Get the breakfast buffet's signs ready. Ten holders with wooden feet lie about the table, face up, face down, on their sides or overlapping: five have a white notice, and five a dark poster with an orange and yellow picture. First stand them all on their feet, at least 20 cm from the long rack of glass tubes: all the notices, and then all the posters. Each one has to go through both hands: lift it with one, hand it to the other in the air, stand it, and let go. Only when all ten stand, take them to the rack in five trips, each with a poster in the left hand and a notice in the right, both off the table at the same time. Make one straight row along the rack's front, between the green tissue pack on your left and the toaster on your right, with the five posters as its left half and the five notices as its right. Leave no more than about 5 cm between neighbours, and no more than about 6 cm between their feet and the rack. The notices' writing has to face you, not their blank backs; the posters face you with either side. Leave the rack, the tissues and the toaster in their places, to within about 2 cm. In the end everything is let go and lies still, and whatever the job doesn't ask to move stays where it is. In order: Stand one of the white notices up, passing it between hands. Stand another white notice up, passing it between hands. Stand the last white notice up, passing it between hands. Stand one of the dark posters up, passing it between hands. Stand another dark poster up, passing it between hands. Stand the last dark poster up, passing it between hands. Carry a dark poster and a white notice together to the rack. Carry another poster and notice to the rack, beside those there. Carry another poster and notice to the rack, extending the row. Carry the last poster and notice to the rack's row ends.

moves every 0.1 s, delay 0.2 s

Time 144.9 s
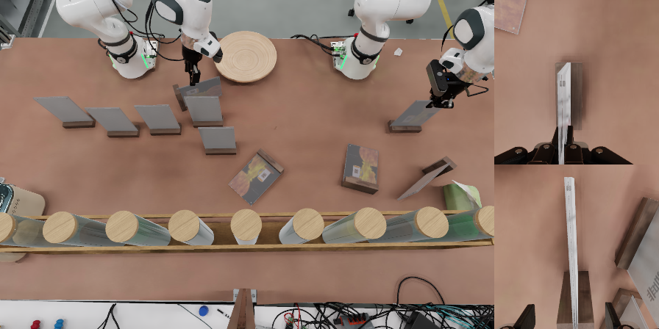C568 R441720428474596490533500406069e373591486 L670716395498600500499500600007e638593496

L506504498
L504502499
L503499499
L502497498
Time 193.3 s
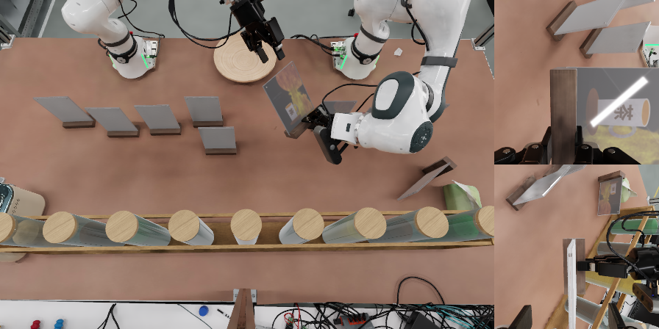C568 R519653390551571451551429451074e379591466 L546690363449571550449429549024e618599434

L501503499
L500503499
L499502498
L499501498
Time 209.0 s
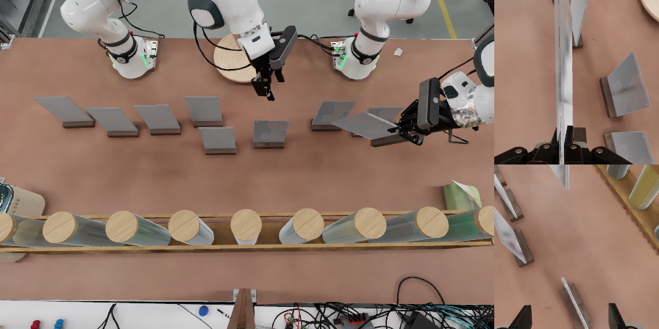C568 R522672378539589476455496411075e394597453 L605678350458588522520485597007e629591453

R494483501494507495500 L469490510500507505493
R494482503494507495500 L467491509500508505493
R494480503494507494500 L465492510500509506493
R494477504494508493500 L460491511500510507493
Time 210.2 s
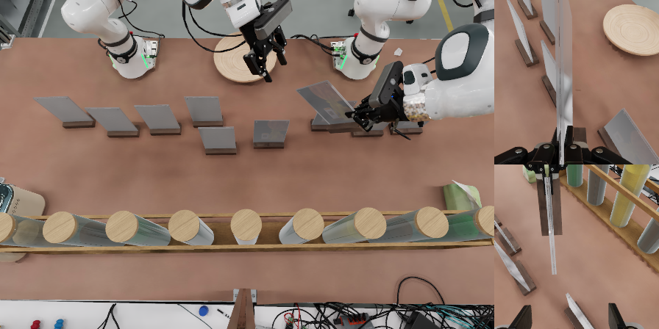C568 R521657383547580463440498420075e385593460 L572671360451580535549492587007e625592451

R495484509495506494500 L468499504501508505493
R495485509496505494500 L468500504502508505493
R496487509496504495500 L469499503502507505493
R496487508496504495500 L470499503502507505493
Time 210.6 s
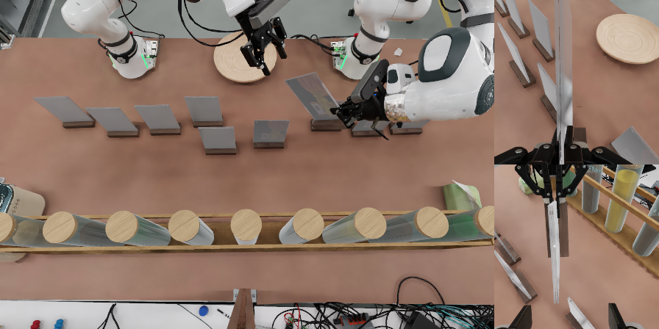C568 R521653385548577458436499423075e383592463 L561670362450576541558495581007e623593448

R497488508496504495500 L472500502501506505493
R498490507496503496500 L479500501501504503493
R498491507496503496500 L483501501501503503493
R498492507496502496500 L486500500501503502493
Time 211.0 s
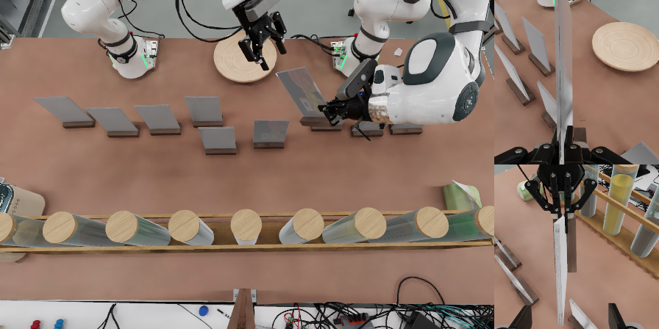C568 R520650386549575456433500425075e381591464 L552670364449574545565498576007e622594445

R498492507496502496500 L488500500501502502493
R497492506497502496500 L488501500501502502493
R497492506497502496500 L488501500
R497492506496502497500 L489501500501502501493
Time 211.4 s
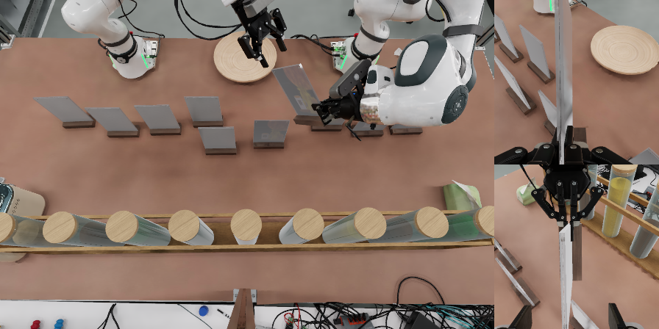C568 R520649388549574455432500427075e380591465 L548669365449572547568500573007e621594443

R498492506496502497500 L489501500501502501493
R498493506497502497500 L491501499
R498494504497501497500 L494502498
R498494503497501497500 L496502498
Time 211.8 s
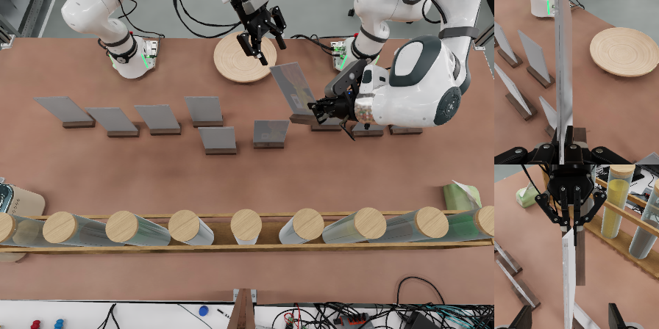C568 R519648389549573454431500427075e379591466 L545669366450572548570501572007e620595443

R498495502497501497500 L498502498
R498495502497501498500 L498501498
R498496502497501498500 L499501498
R498497502
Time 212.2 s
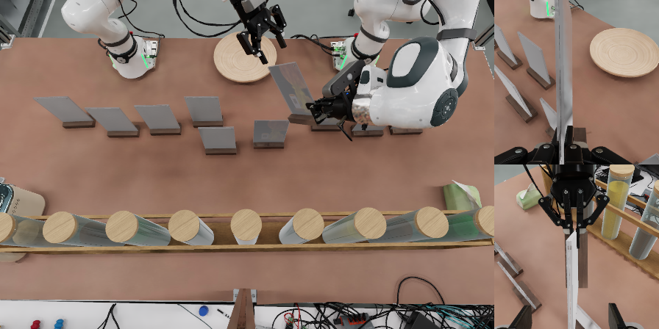C568 R519648389550572453431501428075e378591466 L544669366450571549570501571007e620595442

R499498501
hold
hold
R501500498
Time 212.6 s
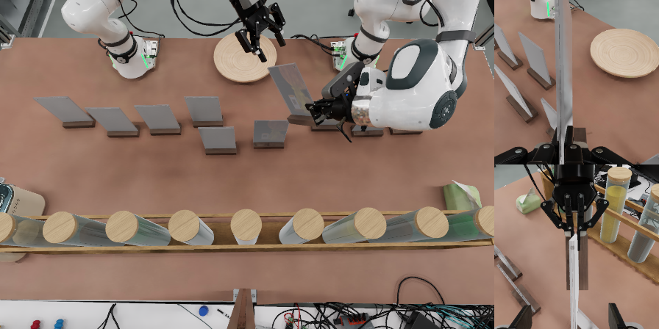C568 R519647390551571451430500428075e377590467 L544670365450571549570501571007e620595441

R501500498
R501500498
R501500498
R501500498
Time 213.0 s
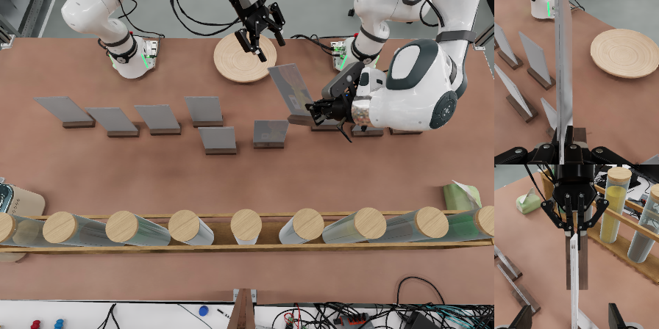C568 R519647390551571451430500428075e377590467 L544669365450571549570500571007e620595441

R501500498
R502500499
R502500499
R502500500
R502500500
R510510492500500500493
R517520483500500500493
R517520483500500500493
R524528478501500500492
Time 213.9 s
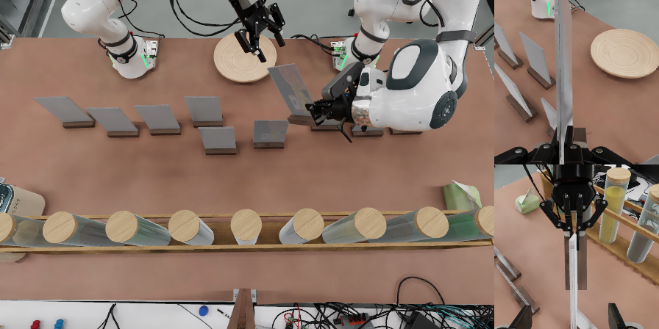C568 R519647389551571450430500428071e377590467 L544669365450571549570500572007e620595441

R529530475501500500492
R526523479500500500493
R521515485500500500460
R515507490500500499460
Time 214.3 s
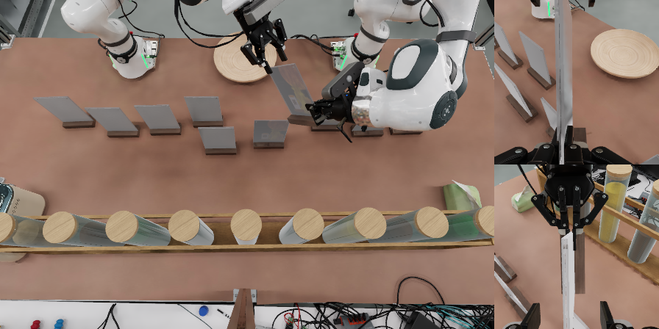C568 R522654385550571450430500429060e382592463 L544669365450571549570500572007e620595441

R510500495500500499460
R507498496500500499460
R505499496500500500468
R504500497500500500481
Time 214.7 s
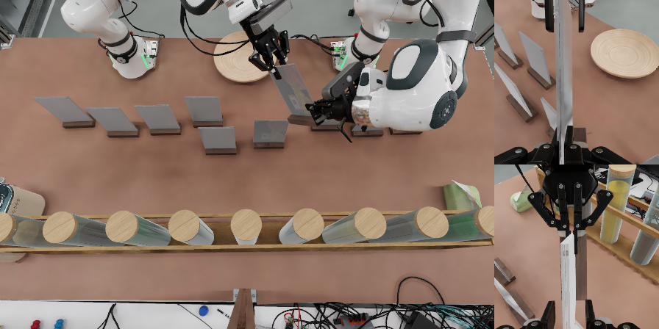C568 R525657382551571451430500429026e386593460 L544669365450571549570500572007e620595441

R504502497500500500491
R503502498500500501493
R503502498500500501493
R502502498500500501493 L499500502
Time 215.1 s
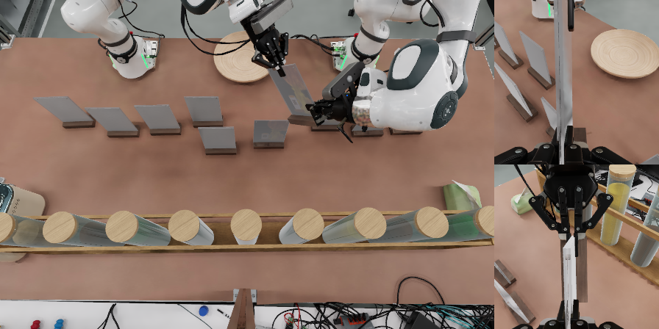C568 R526657382551570450430500429007e386593460 L544669365449571549570500572007e620595441

R501502499 L498500503
R501502499 L497500503
R500502500 L497500503
R500502500 L497500503
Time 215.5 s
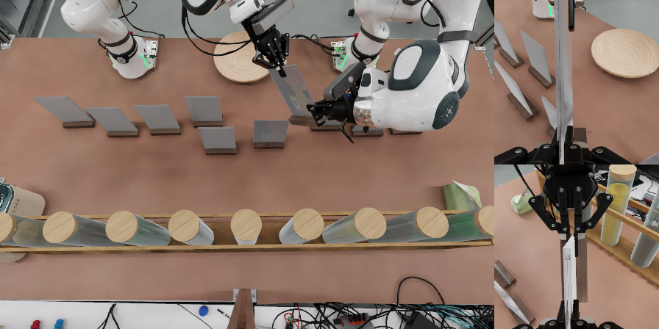C568 R526657381551570450430500429007e387593460 L545669364449571549569500572007e620595441

R500502500 L497500503500501500540
R500502499 L497500503500501500540
R504504509501496503493 L502494499500501500540
R509500520502493505493 L510491491500499500529
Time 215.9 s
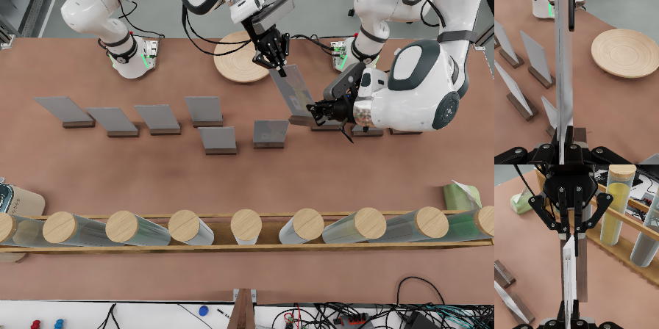C568 R526657381550571450430500429007e387594459 L544669365449571549570500572014e620595441

R512499534503490508493 L519490484500496499527
R515500546505487510493 L524491479500494498515
R513498542505489508493 L524495480500494497509
R512505541506488509493 L524499482500492496510
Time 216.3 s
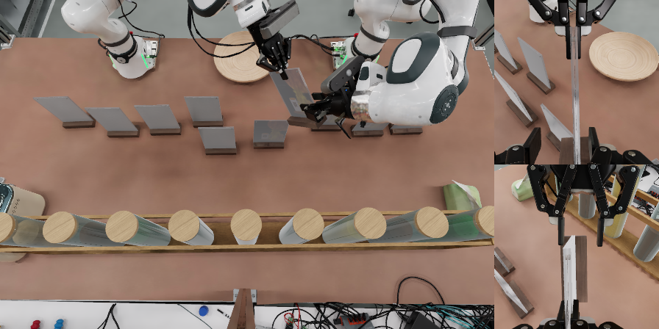C568 R529662385547575454434496425007e390595458 L543666366450571549571501571055e620595442

R511513538507487510493 L524502484499490495510
R509515533506487509493 L524504485499490494509
R510521531507487510493 L524510487498487493506
R510525530507486510493 L525515488497485491506
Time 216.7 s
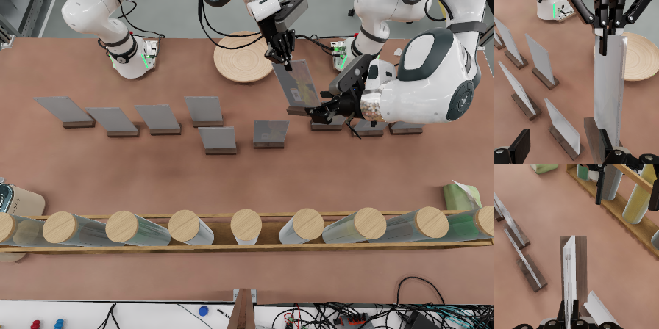C568 R533667396543582462443492418007e393596458 L546663363448572547567500574069e620595443

R508523527507487510493 L525519490497485491506
R508526525507486510493 L526521493496484490500
R507528524508485511493 L528522493496483489500
R505522521508487509493 L528521494496486490500
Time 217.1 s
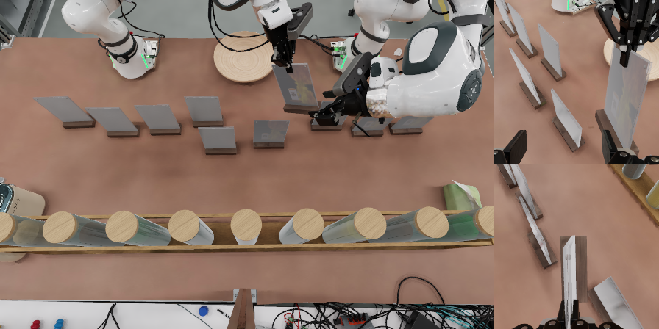C568 R535677402536589471454490412007e399599456 L548663362446574540558498582075e621593447

R505524519508486510493 L530522494496485489500
R505527518509484512493 L531523494495483488500
R504516515508488509493 L528520493496486490500
R505517514509487509493 L528520494496485489500
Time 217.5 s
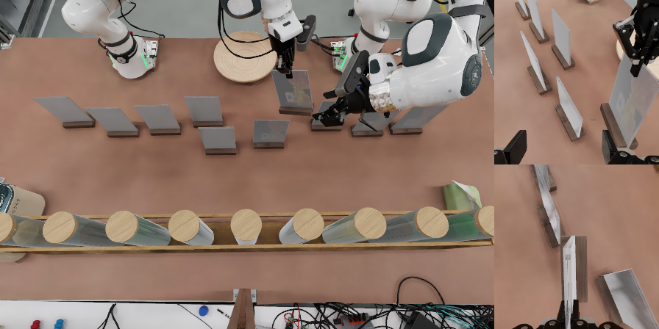C568 R536689406527594479467488406007e405603453 L551667362446578531546496589075e622591454

R505519514510485510493 L529521494495484488500
R503523515511483513493 L530523493495481487500
R504526514512482514493 L530524494495480486500
R506526513511484511493 L529523496495481487500
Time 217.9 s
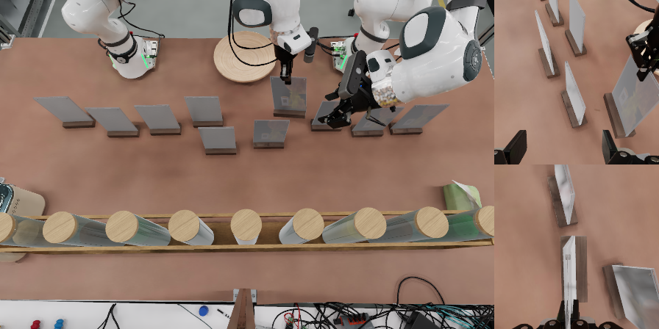C568 R535699407515598486480489403007e412609449 L554670361448583522533496594075e623590460

R508523512510487508493 L528520496495483488500
R508517512509490505493 L526517496495486489500
R506505512507493503493 L524514495496490491500
R505499513506494501493 L523512494497491492500
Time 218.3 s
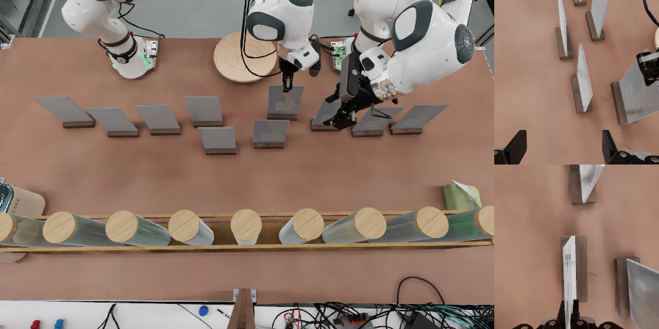C568 R535712407502600494494494400007e420619444 L557674361453587511516496599075e623589467

R503494513505495500493 L522512493497492492500
R502493513505496499493 L522512491497492493500
R501494512504496499493 L521511492497493493500
R500494512504496499493 L521510492497493493500
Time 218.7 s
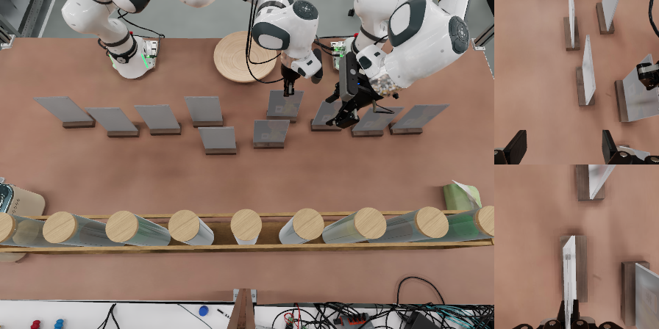C568 R536717408499600496498496400007e424624443 L559676362456589506508497600075e623589470

R501495512504496499493 L521510492497494493500
R501498512504497499493 L521509492497494493500
R501499512504497499493 L521509492497494493500
R500499512504497499493 L520508492497495494500
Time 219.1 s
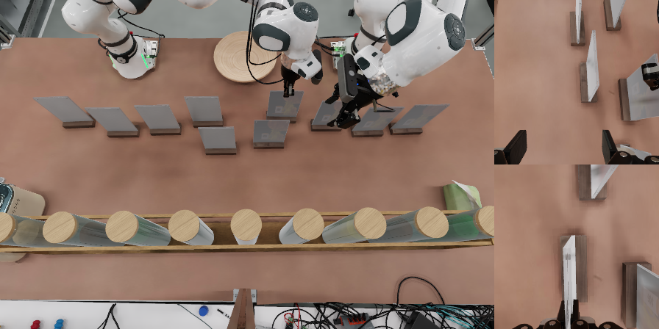C568 R536718408499600497499497400007e424625442 L560677362457590504503497600075e623589472

R500499512504497499493 L519506492497497495500
R500499512504497499493 L519506492497498495500
R500499512504497499493 L519505492498498495500
R500499512504497499493 L518506491498498495500
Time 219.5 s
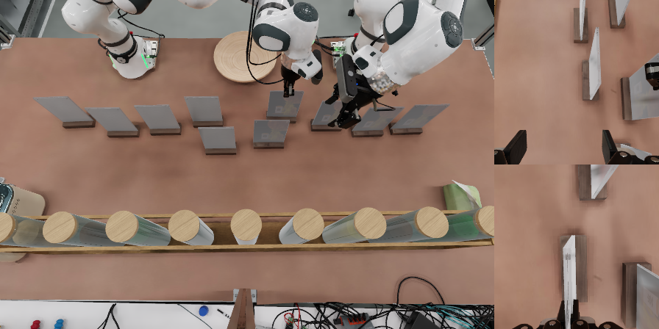C568 R536718408499600497499497400007e424625442 L560678362459591502501498600075e623589473

R500499512504497499493 L515505493498498496500
R500499511504499499493 L509503495
R499499508504500500493 L504502498
R498499505
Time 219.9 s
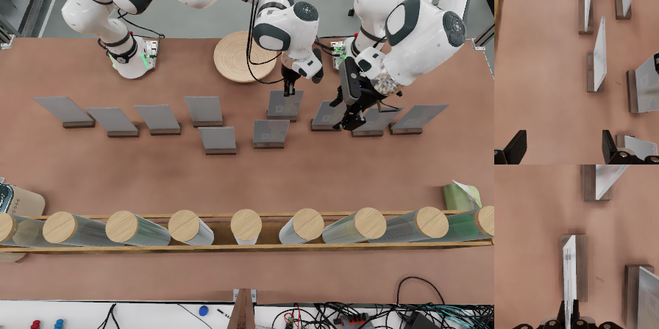C568 R537718409499600498501498400007e424625442 L565679360462592500499500600075e623589473

R497499502
R497499500
R497499500
R497499500
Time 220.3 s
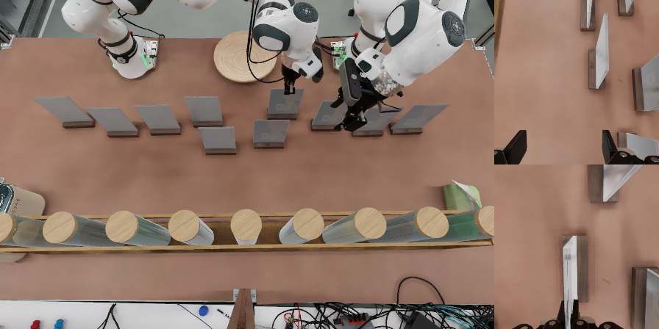C568 R537718411500600500501500400007e424625442 L565680360463593499499500600075e623589473

R498499500
R498499500
R498499499
R498498499
R498499499
R498499499
R499498499
R499499499
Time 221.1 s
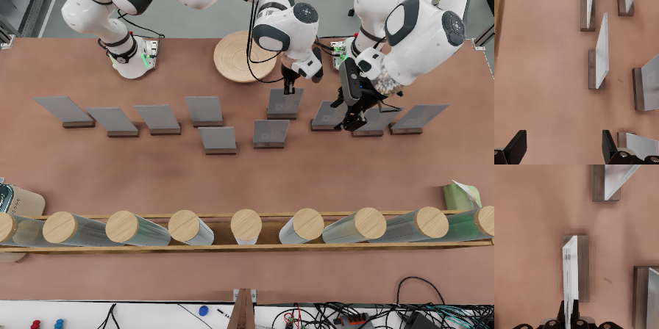C568 R537718411499600501501501400007e424625442 L565680360463593499499500600075e623589473

R499499499
hold
hold
R500499499499500499529
R500499499499500499529
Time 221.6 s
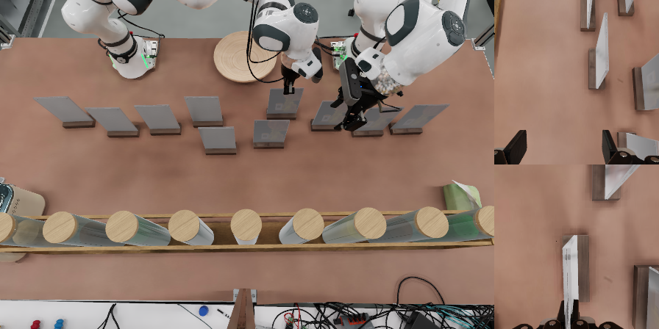C568 R537718411499600501501501400007e424625442 L565680360463593499499500600075e623589473

R500488499499500499529 L493499503
R500476499499500499517 L486498506
R496463496499500498518 L477497509
R492452493499500497515 L470496512
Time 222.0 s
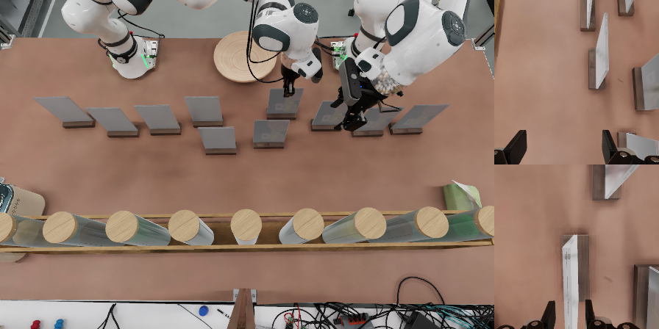C568 R536718411499600501501501400034e424624442 L565680360463593499499500600075e623589473

R482455487500500495532 L464496513
R472462483500499492520 L462497514
R469475485501499493518 L467497512
R464486483500499491515 L470499511
